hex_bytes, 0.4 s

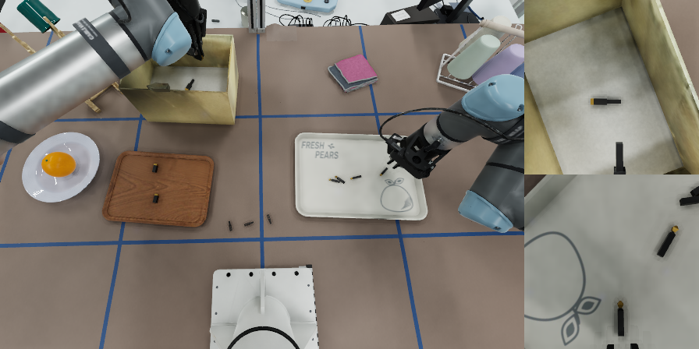R 393 610 227, 0 100 0, -68 0 73, 17. L -173 466 489, 1 100 0, 41 0 91, 10. Camera 648, 0 95 30, 100 0 0

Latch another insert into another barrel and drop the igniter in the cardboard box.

800800800800800800CD17F47FE8748018117FFC65
